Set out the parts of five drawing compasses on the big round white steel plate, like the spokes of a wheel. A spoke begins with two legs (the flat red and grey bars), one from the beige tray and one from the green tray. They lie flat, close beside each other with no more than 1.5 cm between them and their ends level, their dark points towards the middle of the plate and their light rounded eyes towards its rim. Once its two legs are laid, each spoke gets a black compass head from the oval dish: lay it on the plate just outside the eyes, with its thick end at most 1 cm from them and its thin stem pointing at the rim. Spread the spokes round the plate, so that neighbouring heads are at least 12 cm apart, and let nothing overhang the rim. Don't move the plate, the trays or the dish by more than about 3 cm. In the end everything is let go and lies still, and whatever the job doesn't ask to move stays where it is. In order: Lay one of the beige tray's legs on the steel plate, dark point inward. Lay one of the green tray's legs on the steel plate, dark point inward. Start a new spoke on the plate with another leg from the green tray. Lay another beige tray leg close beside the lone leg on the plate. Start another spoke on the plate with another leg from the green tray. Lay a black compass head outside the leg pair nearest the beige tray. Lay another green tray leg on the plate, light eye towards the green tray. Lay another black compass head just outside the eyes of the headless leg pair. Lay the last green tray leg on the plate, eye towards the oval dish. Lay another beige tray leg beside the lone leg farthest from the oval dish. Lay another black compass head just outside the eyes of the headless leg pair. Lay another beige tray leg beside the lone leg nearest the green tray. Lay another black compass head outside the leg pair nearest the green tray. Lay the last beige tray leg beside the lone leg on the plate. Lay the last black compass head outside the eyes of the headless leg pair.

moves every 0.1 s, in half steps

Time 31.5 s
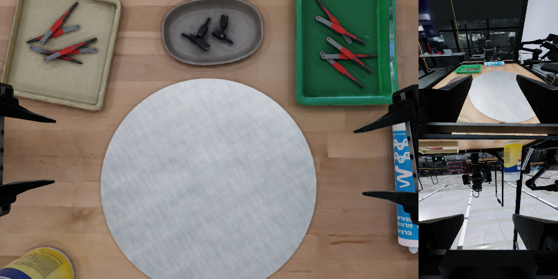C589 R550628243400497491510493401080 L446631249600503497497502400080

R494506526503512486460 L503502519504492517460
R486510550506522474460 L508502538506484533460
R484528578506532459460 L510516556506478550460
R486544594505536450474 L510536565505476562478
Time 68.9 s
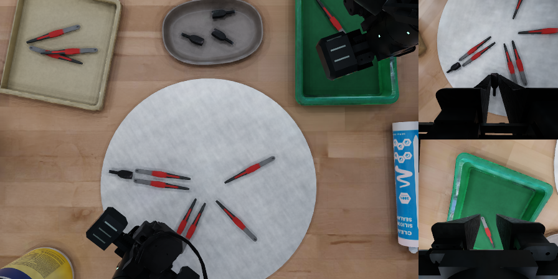C589 R564660290501600499407501462025 L478667212514590542578516439013

R497508609503440499500 L538512397502456479490
R490508582501458498500 L532508422502470486490
R490504539500480500500 L517506464500486494490
R497502514 L506502490
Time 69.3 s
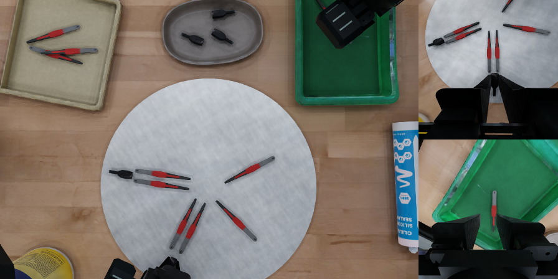C589 R563662304501600499420500440025 L482669199514588546589510455013

hold
hold
hold
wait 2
R483514504 L498510499508502497490
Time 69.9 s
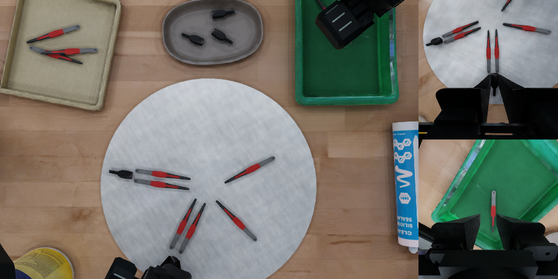C589 R563662304501600499420500440025 L483669199514587546589510455013

R467526512 L496522500516504493490
R472546510 L496524498510504496490
R485556505 L498520499
R495548502 L499512502500498500514
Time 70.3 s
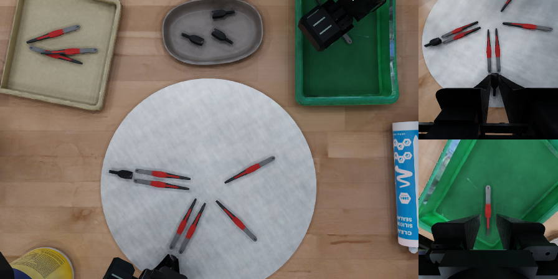C589 R558671305501600499420500440025 L482672199518584551588510453014

R497534501 L498508499502498501510
R499520502 L500486500500500500508
R503518499 L503456499497500497500
R500508500500500500474 L482452538491482485500
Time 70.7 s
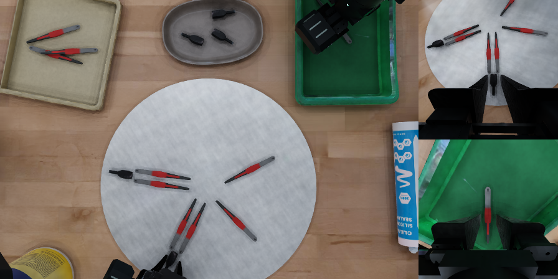C589 R558675305501600499420500440020 L482667200519584550589507455022

R500502500500500500474 L461462579483464478500
R499500502500500500486 L443484613476446469500
R500500500500500500493 L438492621469440464500
R500478500500500500493 L433500628466432460500
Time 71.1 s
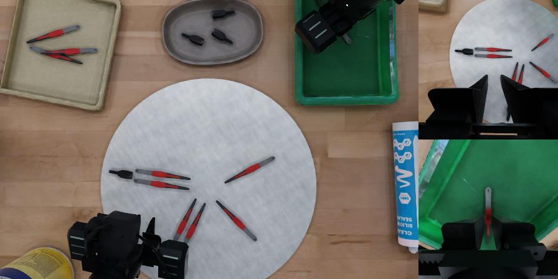C589 R558675306501600499420500440008 L472663219520587545598486484022

R502456501500500500492 L435500627463428459500
R500432500 L435502627461422458500
R501424498 L433504626458420459500
R500452500 L433504626457418463500
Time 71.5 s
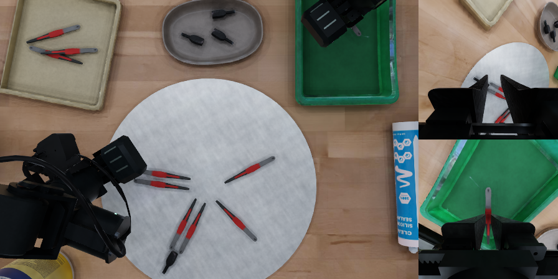C589 R558663306501600499420500440008 L457663248525591532578461549022

R500484500 L433500628456416465500
L433502628457418467500
L432502630456420469500
L432504630457424474500
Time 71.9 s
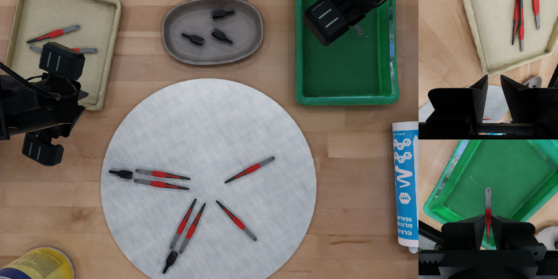C589 R558662306501600499420500440008 L444663273530593521527471592022

L433504628460426477500
L433506622464434483500
L434508620467442486500
L451508594474458489500
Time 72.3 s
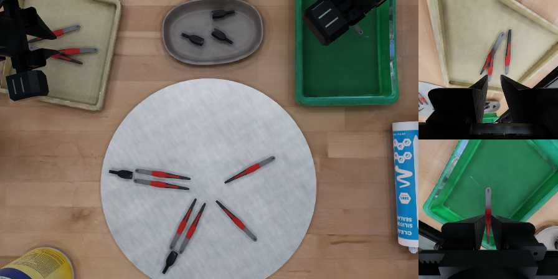C589 R558662306501600499420500440008 L431665297533594512480495598022

L463506569483472493500
L485502533493486497500
L495500511
hold
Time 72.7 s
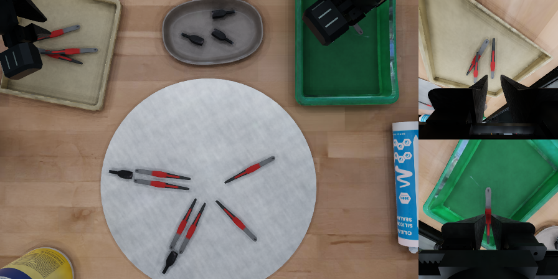C589 R558662306501600499420500440008 L428665303534594510471500596022

hold
hold
R481498484500484500492 L500520500
R462496467501466498492 L500538500
R433492442501432498492 L501540498
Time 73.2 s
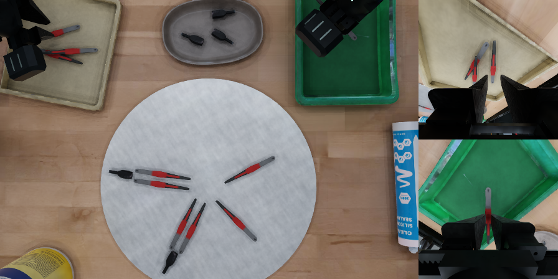C589 R553661301501600499430500428008 L428670303534593510471500596022

R417492427503408499492 L501532498
R410496420502392501492 L500522500
R411500423503386499492 L500516500
R415504429501384498492 L500508500500502500478
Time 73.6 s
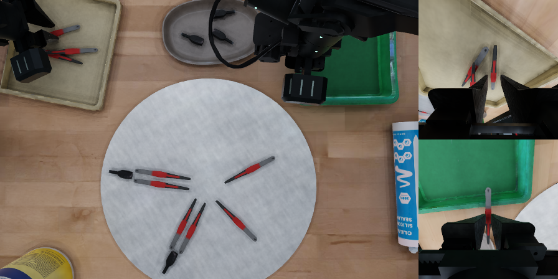C589 R535661286501600500498500400008 L428674303534593510471500596017

R417506429503384499492 L499504497498502499478
R420508431503384499492 L499500497498500499489
R418508432503384499492 L500500500500500500493
R417516429503382499492 L500486500500500500493
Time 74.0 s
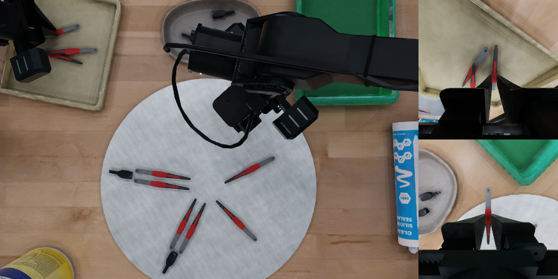C589 R519663272501600500571499430008 L428673303535593509471501596008

R415520427504384500492 L499472497500500500493
R414528426504390500492 L498458499
R412532425502394501492 L500452500
R429532441502422501492 L502468501
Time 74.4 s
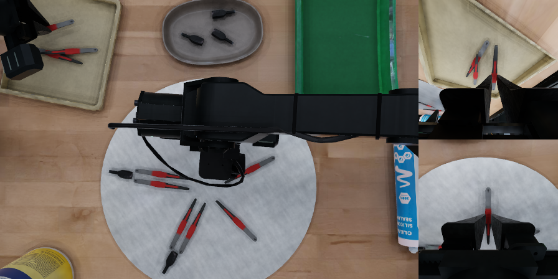C589 R502669258500600500600500498008 L428666303535593509471501596009

R449526455502446501492 L500488500
R474514479500476500492
R491504494500492500492
hold
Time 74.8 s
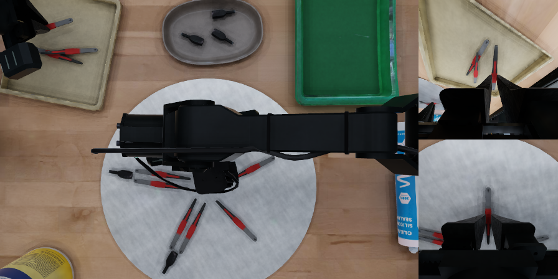C589 R498672254500600500599500515008 L428665303535593509471501596008

hold
hold
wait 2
R500508500 L502496473502504501493
R500518500 L501494444499508502493
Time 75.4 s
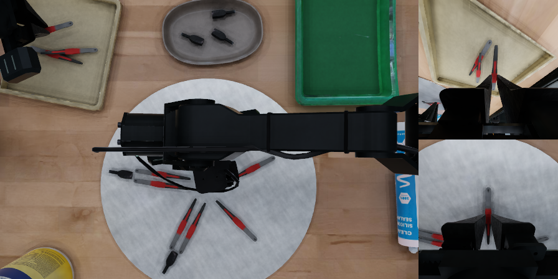C589 R498673254501600500599500515008 L428665300535593509473500596009

R500518500 L501490401498516504493
R500514500 L501484375498522504493
R499506502500500500514 L511484357498526504493
R499502502500500500508 L519484357499528502493
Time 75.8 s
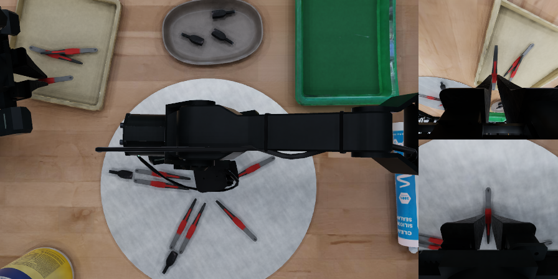C589 R498675254500600500599500515013 L430661275533594503489500599009

R503480499500506500506 L542488364499530502493
R505460498500510500500 L564490370497532501493
R536462486499544502514 L586490384499534502493
R566476475499574502514 L598494393499534502493
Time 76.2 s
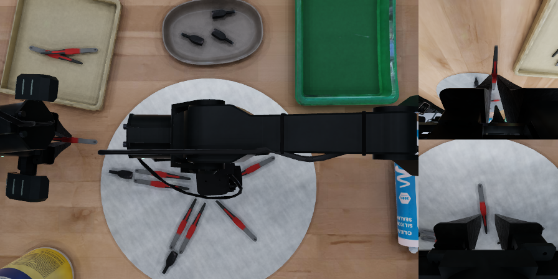C589 R500669253500600500600500505021 L440660253531595497509501600009

R583490488497598503509 L604496398500536500493
R587496509497606503500 L604498398498536499493
R571498542496612505500 L606498399498536499493
R557500562496612505500 L609496402499536497493
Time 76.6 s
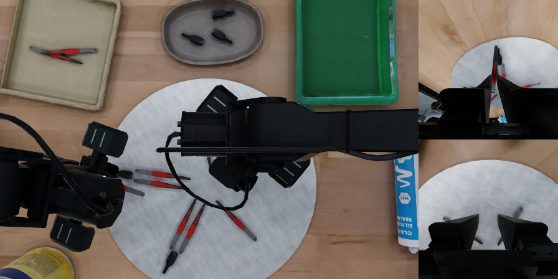C589 R518667256499600501570502428030 L463660231529595488536501593009

R525496581496608505500 L616502416499536497493
R504496590496604505500 L625508428500534496493
R488496577496578505500 L632516457500532496493
R485498559497554503500 L637522476500532496493
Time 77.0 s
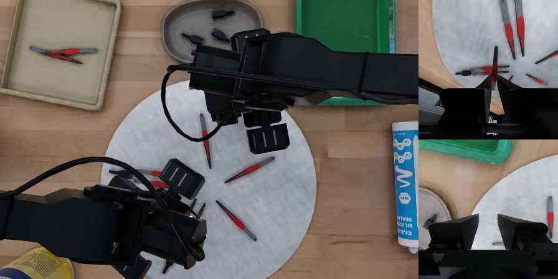C589 R519667272497600502513502401030 L489663218527594480557501582009

R489498528499524502500 L636528495500528496493
R496498509500508500500 L634528500500526496493
L607522503499518497493
L581516503499512497493
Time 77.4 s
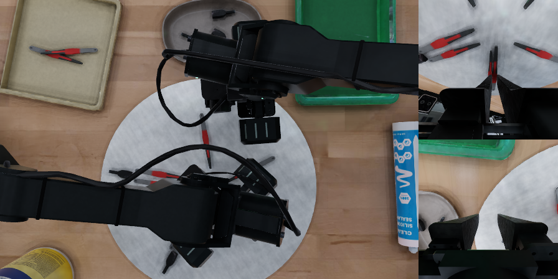C589 R518666274497600502506502400030 L512669218525593475569501572008

L539510501499506497493
L512504498
hold
hold
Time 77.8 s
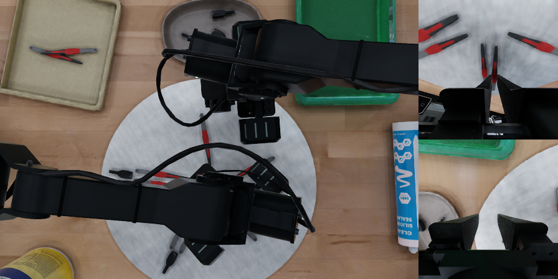C589 R518667274497600502506502400030 L515670218525593474571500571008

hold
hold
R488500525499512502500 L503508499
R475500550498526504500 L502518496498502499493
R458496593498558506500 L499520497
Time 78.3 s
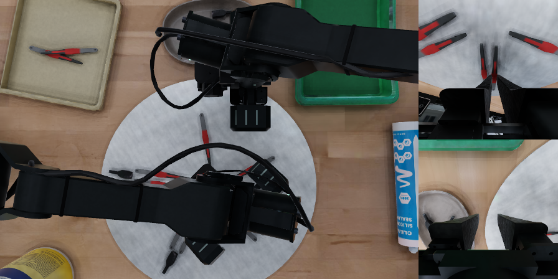C589 R514667281496600502493502400030 L515672218526593473571501571008

R444494616496580505500 L498516499
R449504609496576505500 L500508500500500500514
R457516588496562505500 L500504500500500500509
R476532544497534503500 L497482503500498500506
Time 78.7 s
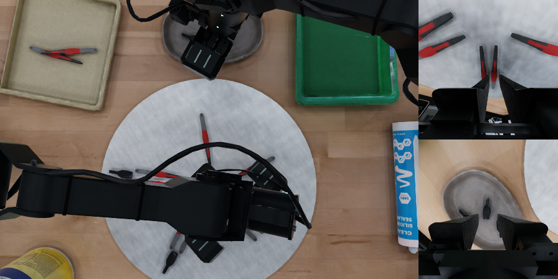C589 R505669300495600503448500415030 L515673218526593473571501571017

R490538515499512502500 L493462506
R499532497 L463464539502490501500
R497522497 L432478572501482503500
R498510499500500500470 L409498597501472507500
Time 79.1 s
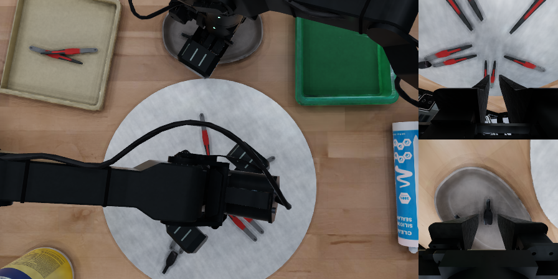C589 R505675301495600503446500416030 L508667225526593475566501575017

R500502500500500500470 L404502603502470505500
R500500500500500500482 L401502604502466505500
R500502500500500500488 L401506606502464505500
R500486500500500500488 L401504604501462503500
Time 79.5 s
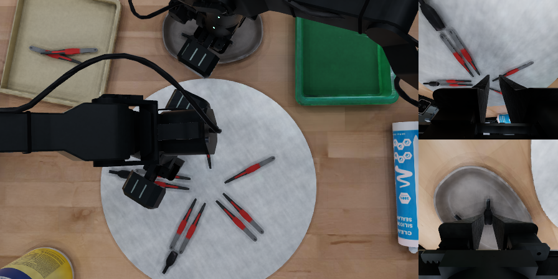C589 R504675301495600503446499416013 L486666248529594484544502590017

R500470500500500500488 L399504606501462503500
R500458500 L401504606501462503500
R503452499 L401504606502462501500
R500468500 L399502604502464501500
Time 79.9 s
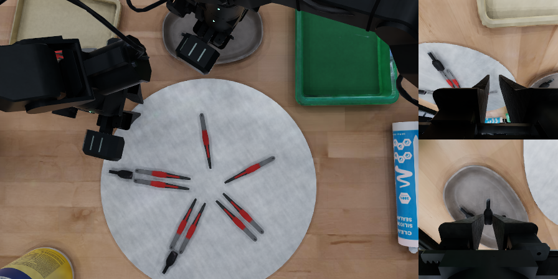C589 R504667301495600503446500416013 L467666269531595493519501598017

R500490500 L399500606500466500500
L402500603501470498500
L403500601501472498500
L424500579503480499500
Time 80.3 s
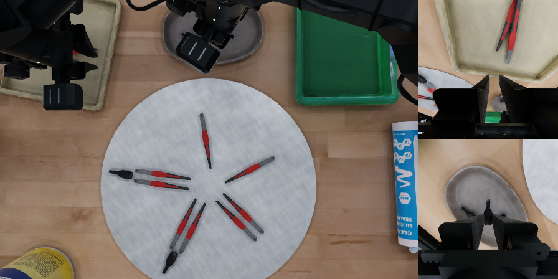C589 R505667301495600503446500416013 L450665287533594499500501600017

L441500560500486500500
L472500527
L490500509
hold
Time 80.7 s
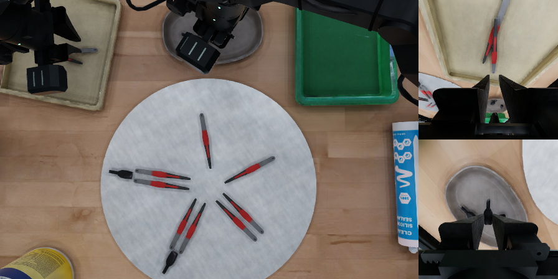C589 R505667301495600503446500416013 L442665294533594501494501600017

hold
hold
R505498472499502502490 L504518502503500499506
R510496444 L506538502500500500506
R518498404498506499490 L504540502
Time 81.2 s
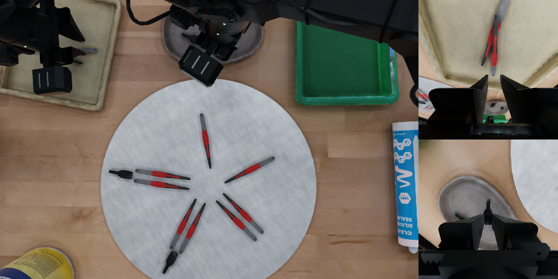C589 R506667296494600503445499416013 L443669295534594501494501600022

R524496378498508499490 L500534500
R528498362500508500490 L500522500
R529500361499508502490 L498516499
R529500359499510502490 L500508500500500500478
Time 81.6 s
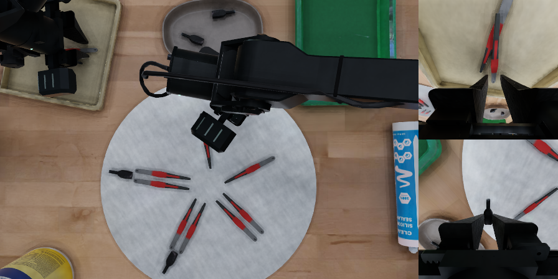C589 R512666267495600503440499420013 L443673295533594501494501600017

R529502359497512501490 L498504499500500500478
R527502360499512502490 L498502499500500500489
R529502359500510500490 L498502499500500500493
R529506361500510500490 L501486498500500500493
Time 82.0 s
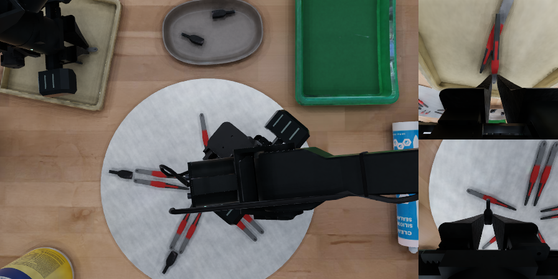C589 R518666238495600505434500424013 L443673295533594501494501600009

R529508361497510501490 L499472497500500500493
R530516363497510501490 L498458499
R527520364497510501490 L498454499
R521518394500506500490 L499470502
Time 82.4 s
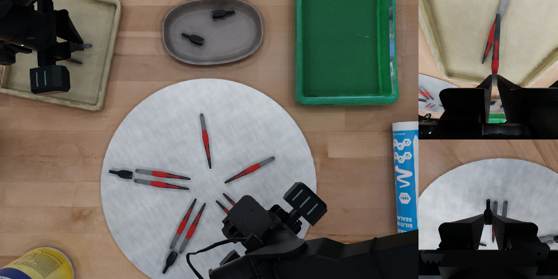C589 R524669212494600505430500429013 L443666295534594501494501600009

R516514422 L499490502
R507508462
R503504486
hold
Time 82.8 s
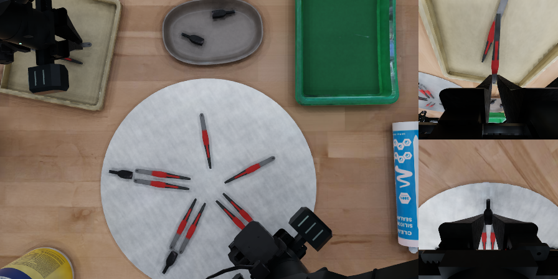C589 R525671205494600506429500429013 L443665295534594501493501600009

hold
hold
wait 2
R499510502
R498522499
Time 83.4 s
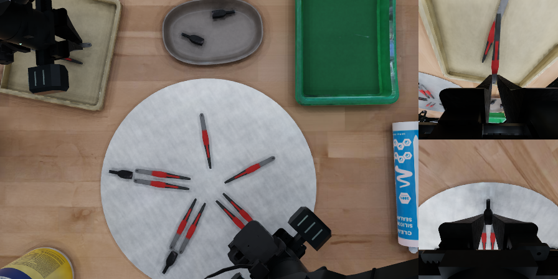C589 R525672205494600506429500429013 L443665295533594501493501600009

R500522500
R500516500
R500508500500502500514
R501502498500502500510
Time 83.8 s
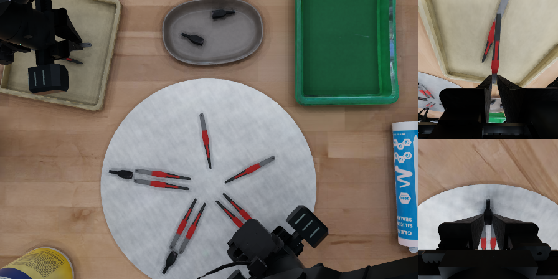C589 R525675205494600506429500430014 L443665295533594501493501600009

R500500500500500500507
hold
hold
hold
R501476503
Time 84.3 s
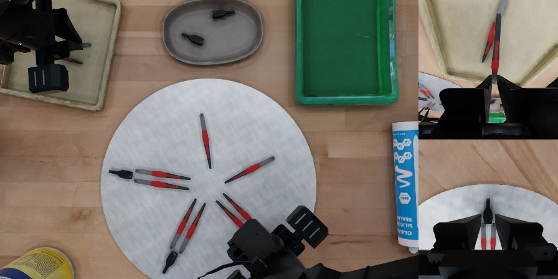C589 R525674205494600506429500430022 L443665295533594501493501600009

R500452504
R483454552501494503508
R467470601503488503508
R458488636504484506505
